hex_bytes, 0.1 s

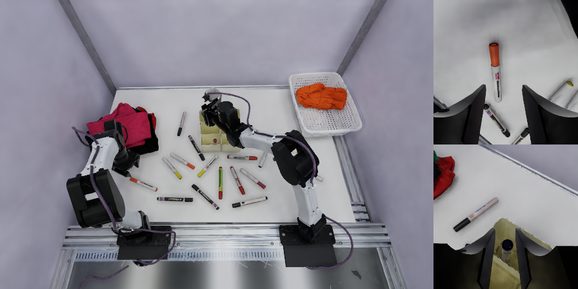R -63 811 641, -58 23 78, 80 -3 60, 24. L -360 884 401, -21 98 8, 40 1 91, 46. Camera 970, -1 86 51, 100 2 0

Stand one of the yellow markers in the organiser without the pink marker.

85F7E97938317E07C3A6D8137EA8908157E77D86F2
